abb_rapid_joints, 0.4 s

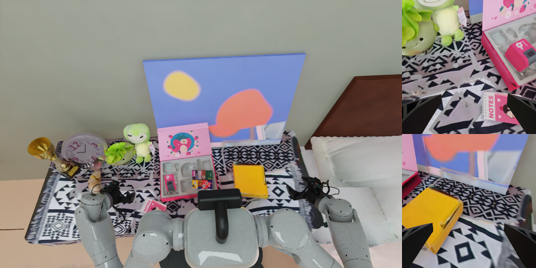R joints 4 51 -30 -122 49 7 34, 257 -408 220, 76 32 -57, 39 -92 1, 89. L joints 129 -62 -148 -126 9 52 -82, 254 419 217, 53 -21 -82, -34 -94 2, 90. Camera -132 46 1303, 54 0 -84, -4 -100 -2
T_ROB_R: MoveAbsJ [4.2,51.3,-30.3,-121.8,49.5,6.7,34.0], vmax, fine, tool0;
T_ROB_R: g_MoveTo 89.3;
T_ROB_L: MoveAbsJ [128.9,-62.4,-147.9,-126.1,9.1,52.4,-82.3], vmax, fine, tool0;
T_ROB_L: g_MoveTo 89.8;

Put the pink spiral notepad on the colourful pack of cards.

T_ROB_L: MoveAbsJ [129.9,-58.7,-145.4,-123.2,8.9,46.4,-84.3], vmax, fine, tool0;
